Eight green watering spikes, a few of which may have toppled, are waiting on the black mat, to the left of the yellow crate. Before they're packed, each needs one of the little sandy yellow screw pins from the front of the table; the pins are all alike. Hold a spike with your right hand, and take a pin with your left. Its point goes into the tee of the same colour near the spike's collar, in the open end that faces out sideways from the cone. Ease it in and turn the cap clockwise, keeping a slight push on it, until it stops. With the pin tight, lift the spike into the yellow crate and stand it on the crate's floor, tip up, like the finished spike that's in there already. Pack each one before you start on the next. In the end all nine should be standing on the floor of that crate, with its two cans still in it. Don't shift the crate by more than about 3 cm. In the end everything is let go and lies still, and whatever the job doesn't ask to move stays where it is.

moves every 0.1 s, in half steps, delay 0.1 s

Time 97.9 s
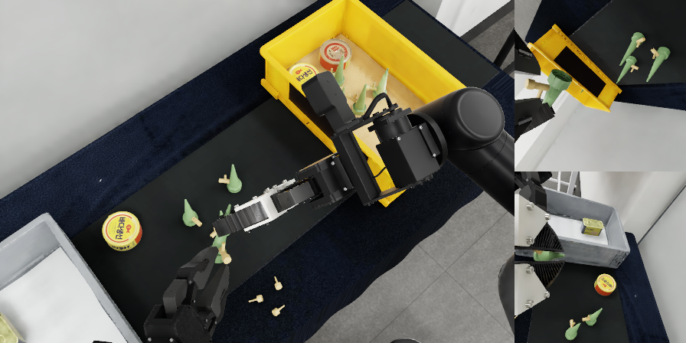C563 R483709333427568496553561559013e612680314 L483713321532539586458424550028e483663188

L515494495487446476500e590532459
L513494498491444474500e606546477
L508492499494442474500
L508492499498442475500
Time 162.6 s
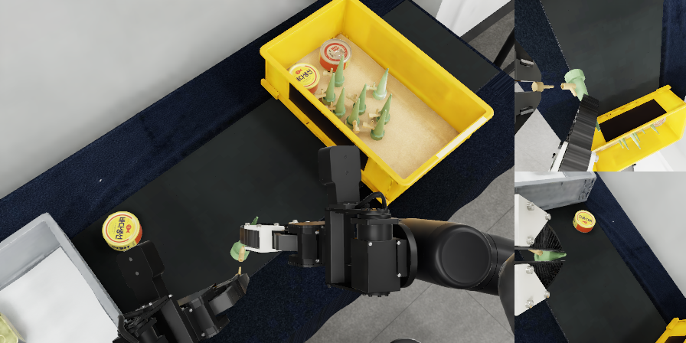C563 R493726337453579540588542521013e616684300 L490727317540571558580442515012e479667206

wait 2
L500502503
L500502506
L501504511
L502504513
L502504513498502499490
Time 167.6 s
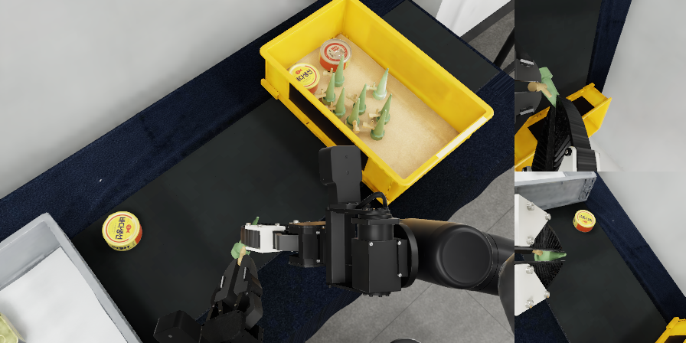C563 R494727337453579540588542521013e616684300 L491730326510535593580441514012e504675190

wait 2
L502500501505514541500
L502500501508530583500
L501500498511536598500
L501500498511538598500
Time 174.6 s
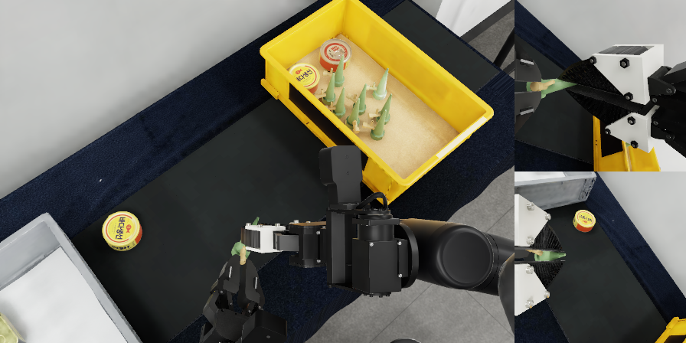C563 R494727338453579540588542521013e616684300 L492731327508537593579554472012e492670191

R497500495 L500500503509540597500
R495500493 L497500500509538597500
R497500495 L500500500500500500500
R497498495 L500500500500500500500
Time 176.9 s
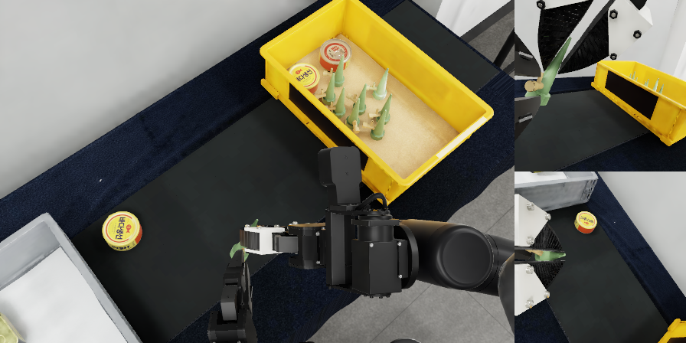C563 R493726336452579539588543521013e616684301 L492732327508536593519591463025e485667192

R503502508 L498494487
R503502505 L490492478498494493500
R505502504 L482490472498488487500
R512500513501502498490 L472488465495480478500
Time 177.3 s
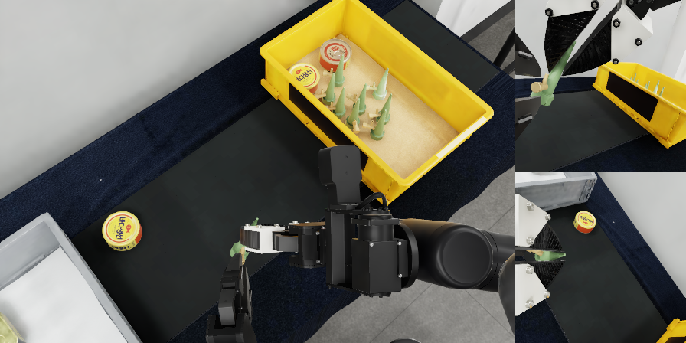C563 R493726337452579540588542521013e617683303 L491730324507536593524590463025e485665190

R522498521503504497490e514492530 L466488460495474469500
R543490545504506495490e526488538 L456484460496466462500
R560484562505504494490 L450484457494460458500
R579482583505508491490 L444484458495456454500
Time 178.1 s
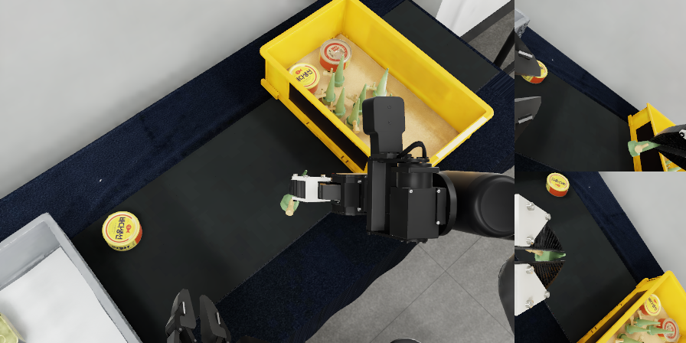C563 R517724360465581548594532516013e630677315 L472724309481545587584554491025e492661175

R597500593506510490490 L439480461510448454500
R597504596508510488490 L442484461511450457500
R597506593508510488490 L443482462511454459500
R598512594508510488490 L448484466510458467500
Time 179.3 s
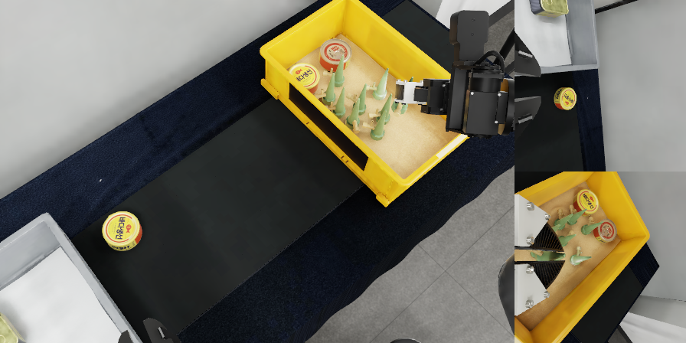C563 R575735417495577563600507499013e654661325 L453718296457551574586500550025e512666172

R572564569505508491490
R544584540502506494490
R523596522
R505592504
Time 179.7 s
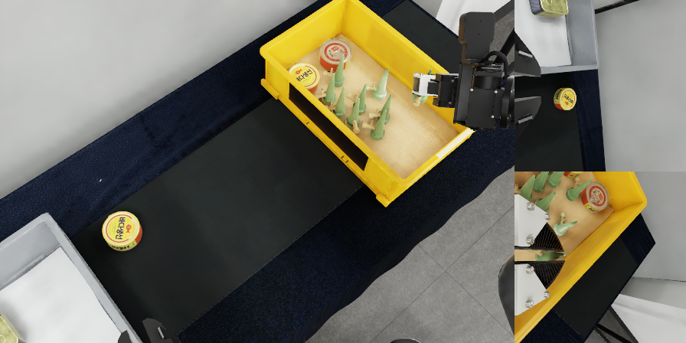C563 R586751427501576565600502496013e651662325 L452718296456551574586500550025e512666172

R504574501
R497542503
R497522503e485514493
R496504505e492510494
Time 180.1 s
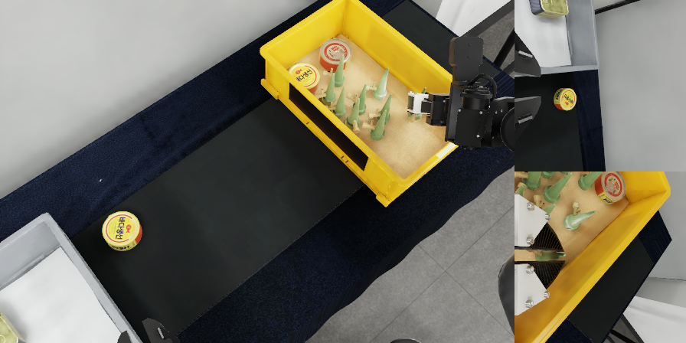C563 R586761427501576565600502496013e647666324 L452718296456551574586500550025e512666172

R497500503
hold
hold
hold
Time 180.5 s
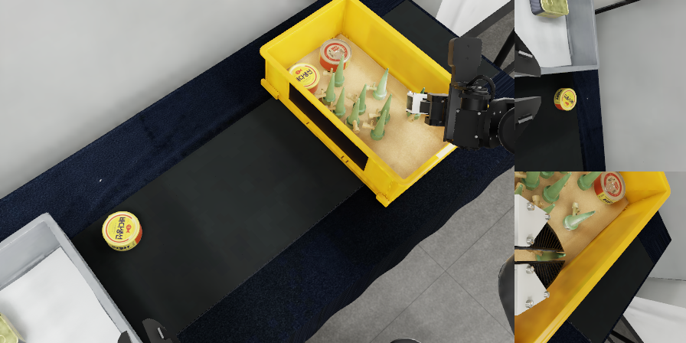C563 R586761427501576565600502496013e646667323 L452718296456551574586500550025e512666172

hold
R496502502
R493504505
R493506505
R493506505
R496508502
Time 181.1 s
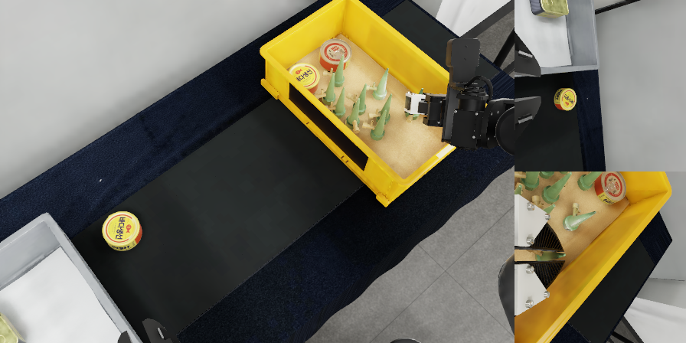C563 R586763428501576565600502496013e645668323 L452718296456551574586500550025e512666172

R496508502
R498510499
R500500500
R500500500
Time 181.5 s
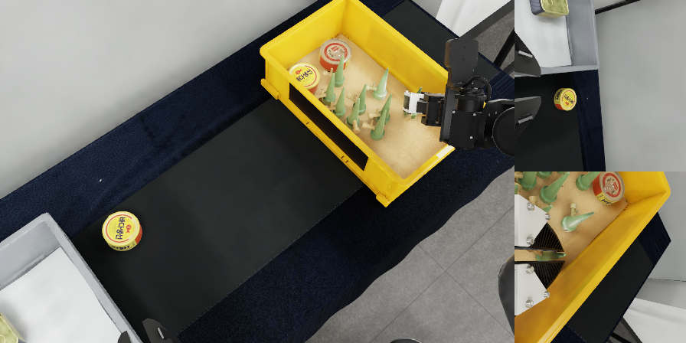C563 R585763429501575566600503495013e644668323 L452718296456551574586500550025e512666172

hold
hold
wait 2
R500502500500500500520
R500502500502500501520
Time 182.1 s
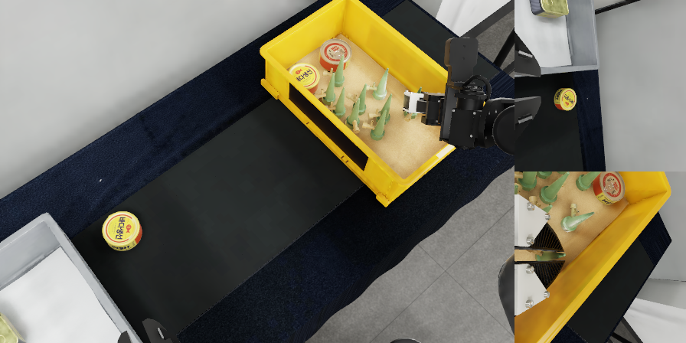C563 R585763429501576565600503495013e644668323 L452718296456551574586500550025e512666171

R500500500502500501517
R500498500501500498509
R500490497
R495484496
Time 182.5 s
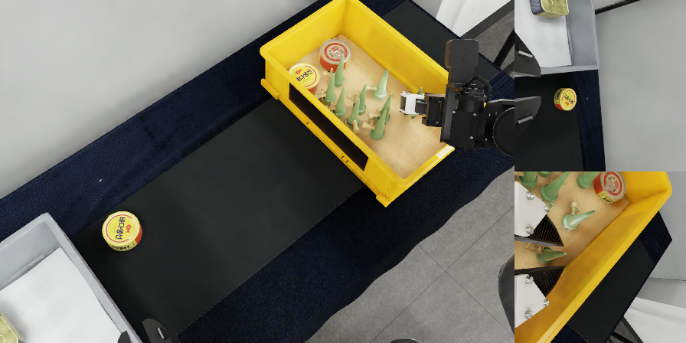C563 R585763428501575566600502495031e645668323 L452718296456551574586500550025e512666171

R499466492
R503450490
R502420491
R502402491
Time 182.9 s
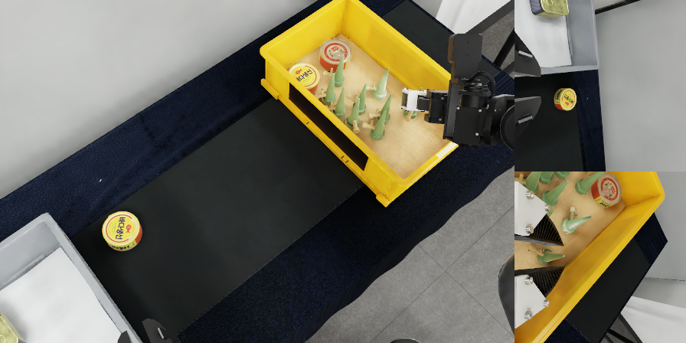C563 R585754426502576565600502495031e649664323 L452718296456551574586500550025e512666171

R506384492
R515378489
R524388487e548462493
R529400485e544464488
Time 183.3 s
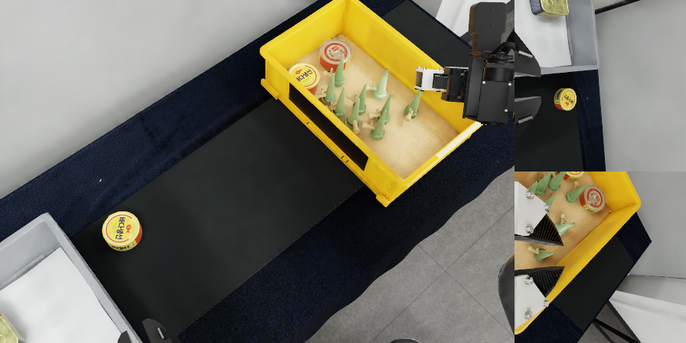C563 R588732423501576565600502495031e658657324 L452718296456551574586500550025e512666171

R524434484
R519454490
R511482493
R506492500
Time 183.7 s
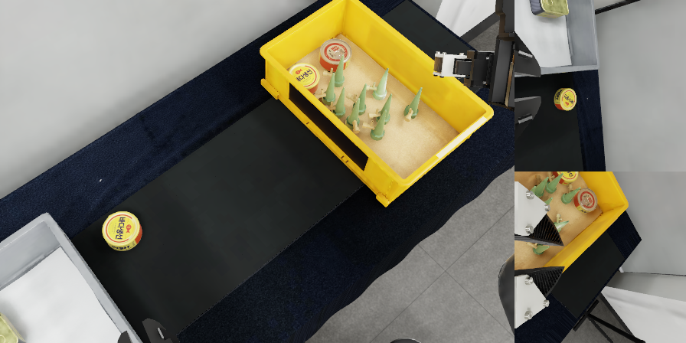C563 R591722421501575566600502495031e663653323 L452718296456551574586500550025e512666171

hold
hold
hold
hold
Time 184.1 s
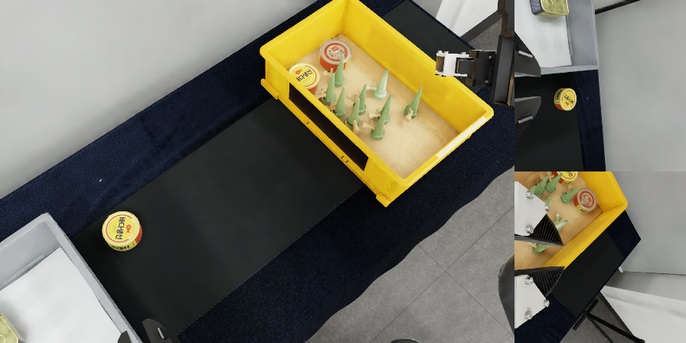C563 R591722421501575566600502496031e663653323 L452718296456551574586500550025e512666171

hold
hold
hold
hold
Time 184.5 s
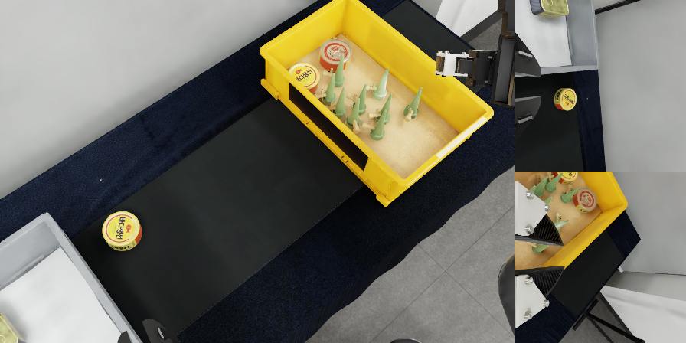C563 R592722421501575566600502496031e663653323 L452718296456551574586500550025e512666171

hold
hold
hold
hold
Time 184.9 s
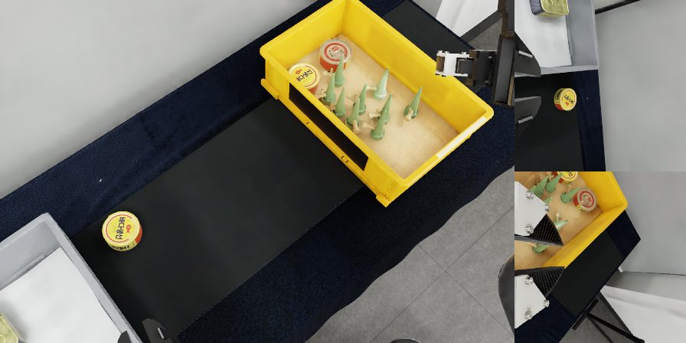C563 R592722421501575566600502496031e663653323 L452718296456551574586500550025e512666171

done
